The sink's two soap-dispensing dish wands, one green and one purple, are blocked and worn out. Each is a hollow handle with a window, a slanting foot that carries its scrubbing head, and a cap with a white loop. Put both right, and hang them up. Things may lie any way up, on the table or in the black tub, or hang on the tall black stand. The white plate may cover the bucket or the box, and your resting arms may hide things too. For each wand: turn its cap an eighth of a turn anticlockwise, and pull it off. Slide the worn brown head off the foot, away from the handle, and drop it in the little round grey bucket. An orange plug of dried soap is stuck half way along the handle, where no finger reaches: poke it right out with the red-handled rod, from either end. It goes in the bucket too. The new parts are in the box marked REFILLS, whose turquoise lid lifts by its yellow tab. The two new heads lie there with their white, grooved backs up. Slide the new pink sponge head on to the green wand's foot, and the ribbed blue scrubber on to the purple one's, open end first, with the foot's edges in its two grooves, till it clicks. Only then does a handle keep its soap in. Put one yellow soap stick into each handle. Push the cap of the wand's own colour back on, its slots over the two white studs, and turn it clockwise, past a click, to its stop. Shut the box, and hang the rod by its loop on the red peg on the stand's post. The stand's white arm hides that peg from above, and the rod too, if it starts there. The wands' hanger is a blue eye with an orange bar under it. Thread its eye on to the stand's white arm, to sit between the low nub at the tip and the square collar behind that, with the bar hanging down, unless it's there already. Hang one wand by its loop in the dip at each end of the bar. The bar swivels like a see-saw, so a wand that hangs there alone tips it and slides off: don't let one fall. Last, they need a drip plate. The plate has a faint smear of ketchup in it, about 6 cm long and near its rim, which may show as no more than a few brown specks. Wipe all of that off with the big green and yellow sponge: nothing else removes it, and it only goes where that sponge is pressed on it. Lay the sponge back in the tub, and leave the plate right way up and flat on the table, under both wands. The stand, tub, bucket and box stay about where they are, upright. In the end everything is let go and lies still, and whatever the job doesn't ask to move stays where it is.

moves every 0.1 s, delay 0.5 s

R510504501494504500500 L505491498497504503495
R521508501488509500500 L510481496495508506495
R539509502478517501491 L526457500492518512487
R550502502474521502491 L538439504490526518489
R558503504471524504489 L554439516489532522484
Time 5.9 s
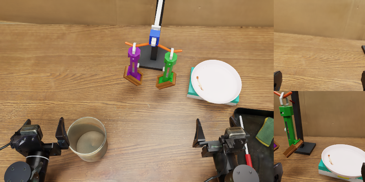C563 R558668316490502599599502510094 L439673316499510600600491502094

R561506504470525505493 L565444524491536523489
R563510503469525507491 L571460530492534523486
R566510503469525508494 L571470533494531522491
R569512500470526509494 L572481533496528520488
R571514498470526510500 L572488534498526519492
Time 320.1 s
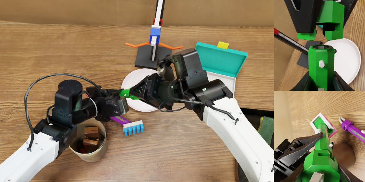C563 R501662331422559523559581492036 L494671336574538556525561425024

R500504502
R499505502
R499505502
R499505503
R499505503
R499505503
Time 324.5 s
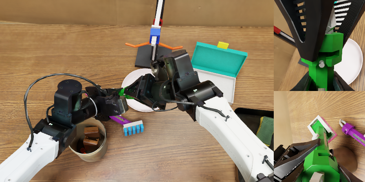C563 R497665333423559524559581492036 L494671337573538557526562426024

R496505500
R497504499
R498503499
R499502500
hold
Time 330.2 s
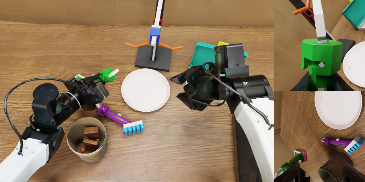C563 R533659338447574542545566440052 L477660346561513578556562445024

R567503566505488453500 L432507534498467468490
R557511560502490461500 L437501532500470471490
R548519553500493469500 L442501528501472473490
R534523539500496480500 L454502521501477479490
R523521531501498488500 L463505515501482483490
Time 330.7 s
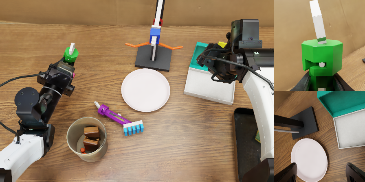C563 R558663360484583554583541463059 L452657359527496596590536476024

R514511518501499493500 L476507508500488489490
R510502513502499496500 L485511504499493493490
R508497511503500497500 L492512502498496495490
R507496510503500498500 L495511501498498497490
R507497509 L496510501498499498490
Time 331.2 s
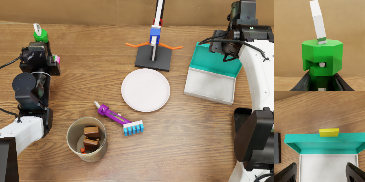C563 R575671380510584553596505473059 L433654372491491599599507510024

R507497509 L497510501498499498490
R506498507 L497509501
R504501504 L498506500
R501502502 L499503500
L499502500
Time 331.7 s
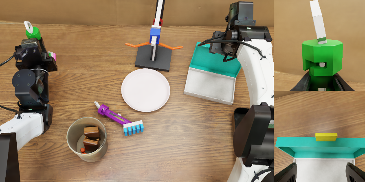C563 R577673382513584553597501475059 L429654373483491598598501517024

hold
hold
hold
hold
R501504504
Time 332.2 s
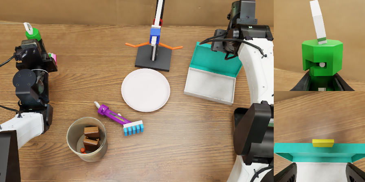C563 R579673383514583554597501474059 L428656374482493598598499518024

R502509508
R504515511
R505518511
R504516510
R503514509
R502511508
R502510507
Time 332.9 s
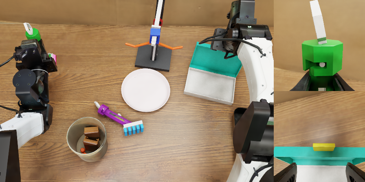C563 R579674386514582555597501474059 L428657374482493598598499518024

R501506504
R501506503500500500495
R500505504500500500495
R501507504500500500495
R501509503499500500495
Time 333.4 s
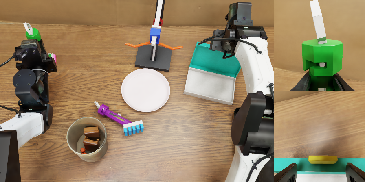C563 R581680390514583555597500474059 L428657374482493598598499518024

R501509503
R501507503
R501504502
hold
hold
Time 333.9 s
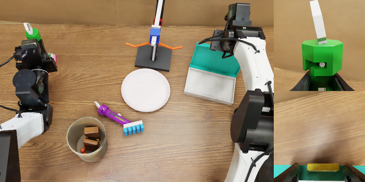C563 R581683392514582555597500474053 L428657374482493598598499518024

hold
hold
hold
R501500500500500500495
R501500500500500500495
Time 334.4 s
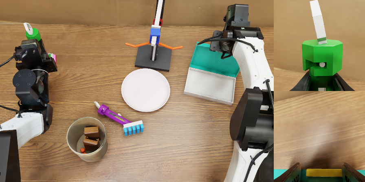C563 R581685393514583554597500474050 L428657374482493598598499518024

R500500500500500500495
R500500500500500500495
R499501500500500500495
R499501500500500500495
R500501500500500500495
R499501499500500500495
R498501499500500501495
R498501499499500501495
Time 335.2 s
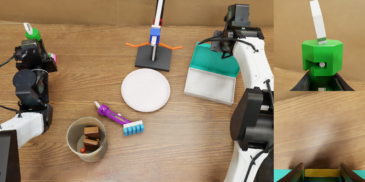C563 R582685393514583554597500474041 L428657374482493598598499518024

R498501499499500501495
R498501500500500500509
hold
hold
hold
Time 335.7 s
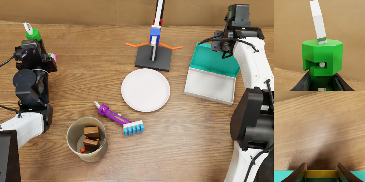C563 R582685393515582555596500474036 L428657374482493598598499518024

hold
R496499491501500500500
R492497483503499500500
R491495470504499499500
R489494460503500499500
R488497456502500499500
R488501456502500498500
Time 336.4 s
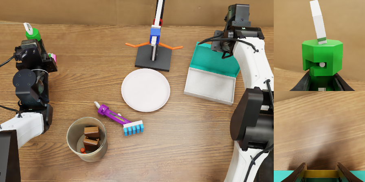C563 R582685393515582555596500474036 L428657374482493598598499518024

R488506457502500498500
R488510456502500498500
R488515457502500499500
R488519457502500499500
R489524459501500499500
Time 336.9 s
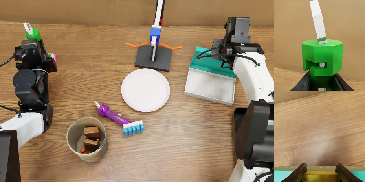C563 R580682384516576563597501474036 L428657374482493598598499518024

R489528459501500499500
R490533462500500499500
R490537462500500499500
R491541465499500499500
R491545466499500499500
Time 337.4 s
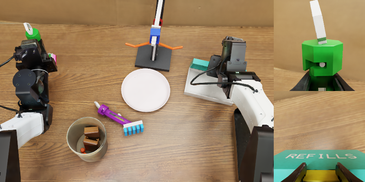C563 R576684371518569570596501474036 L428657374482493598598499518024

R493542471500500499500
R494537476500500499500
R495537479499500499500
R496535482499500499500
R497532484
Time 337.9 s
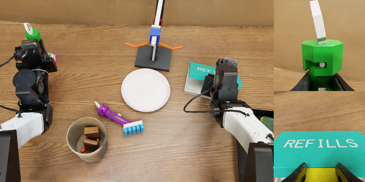C563 R573693361520562576597501474036 L428657374482493598598499518024

R497529485498500499500
R497521487
R498515488497500499500
R498512488496500499500
R498512488496500499500
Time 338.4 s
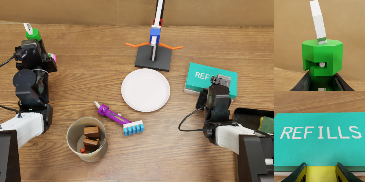C563 R572704356521556580597501474036 L428657374482493598598499518024

R498512488496499499521
R498512488496499499521
R498507493497500499511
hold
hold
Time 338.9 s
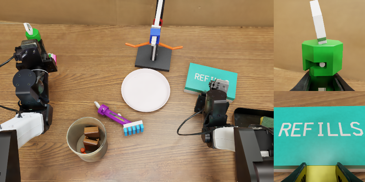C563 R572707355521555581596501474036 L428657374482493598598499518024

R501498501
R501498501
R500498501
R499494496
R498490491
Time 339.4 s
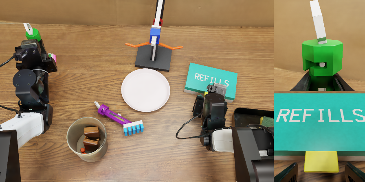C563 R571711352521558579597500474057 L428657374482493598598499518024

R496483485
R495477482503500501500
R495478483503500501500
R496481485503501502500
R497487491503501501500
R499492496503501501500
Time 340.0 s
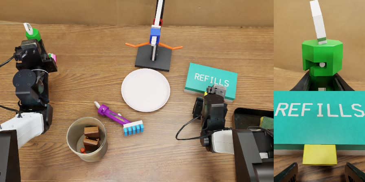C563 R570711349522560577597498474057 L428657374482493598598499518024

R500496498
R500497499
R500496500
R500495500
R500495500
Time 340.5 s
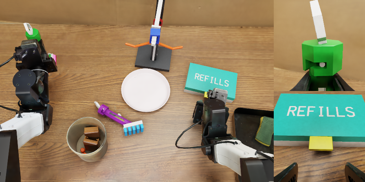C563 R569705344521559578597498475057 L428657374482493598598499518024

R499496501
R499498500
hold
hold
hold
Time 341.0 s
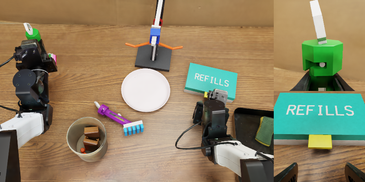C563 R569704343522558578597499474057 L428657374482493598598499518024

hold
R502502507
R504505513500501500500
R505510517
R505512520
R505507522
R506506521
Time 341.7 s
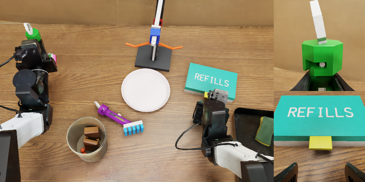C563 R568704343521557579597500474057 L428657374482493598598499518024

R507507519500500500495
R506508518500499500495
R506508517500499500495
R505508517
R504506513
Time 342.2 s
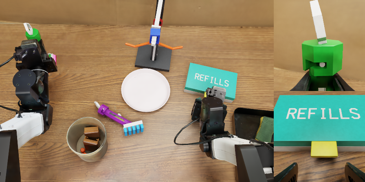C563 R569707348522557579596500474057 L428657374482493598598499518024

R504504510
R504502509499499500495
R504502508499499500495
R503502508499499500494
R503503507499499500494
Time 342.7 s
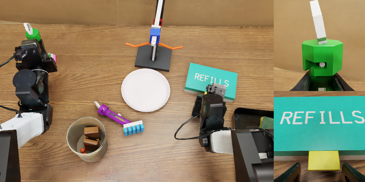C563 R570709352522557579596500473050 L428657374482493598598499518024

R502503505499499500494
R501502503499499500494
R500501502499499500494
R499501501500499500494
R499501501500499500494
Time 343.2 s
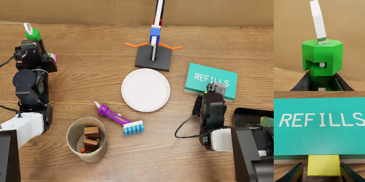C563 R570709353522556580596501473043 L428657374482493598598499518024

R499501500500499500495
R499501500500499500507
R501501497
R503501494500498500500
R503501494
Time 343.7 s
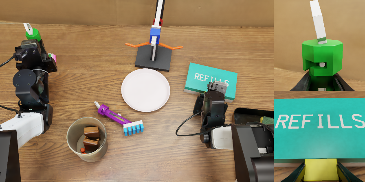C563 R571710354522557579596500473036 L428657374482493598598499518024

R504501491
R505502489500499500500
R505502487
R507502486499499500500
R508502484
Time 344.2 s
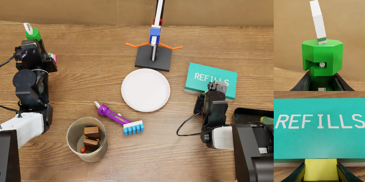C563 R572710354521557580597500475036 L428657374482493598598499518024

R507502485499500500500
R505502486
R505502487
R504502488
R504502488
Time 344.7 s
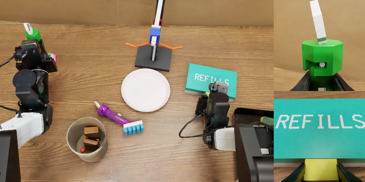C563 R572710354518556581598500478036 L428657374482493598598499518024

R504502488499502501520
R504501491499502500520
R503499496500502500511
R501495501
R501496501
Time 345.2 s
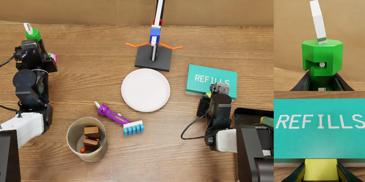C563 R573710353516556581598500480036 L428657374482493598598499518024

hold
hold
hold
hold
hold
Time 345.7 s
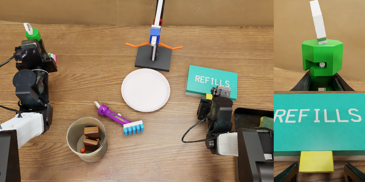C563 R573710350517557580598500479055 L428657374482493598598499518024

hold
R496494493
R493488484500499500500
R480480480494492499500
R464476480487484497500
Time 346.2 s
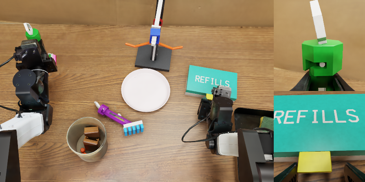C563 R574710350518557580598500478055 L428657374482493598598499518024

R442472490484475495500
R425464505484468495500
R414467509484466494500
R412472506484466494500
R411482502484468494500
R412490498482470494500
